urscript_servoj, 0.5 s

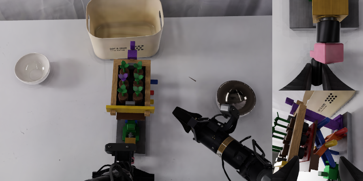R joints -1 85 -23 -48 -49 92, 325 -139 167, 72 64 -27, 8 -47 -88, 53. L joints -67 104 -52 32 33 -85, 209 20 29, 34 -5 -94, -8 -100 3, 13. Camera -3 -4 968, 45 -1 -89, -3 -100 0
servoj([-0.0253, 1.4796, -0.3961, -0.8462, -0.8590, 1.6082]) # right
rq_move(119) # right
servoj([-1.1650, 1.8122, -0.9120, 0.5553, 0.5760, -1.4882]) # left
rq_move(221) # left

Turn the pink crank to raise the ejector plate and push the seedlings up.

rq_move(118) # right
servoj([-1.1575, 1.7905, -0.9006, 0.5477, 0.6037, -1.4768]) # left
rq_move(255) # left
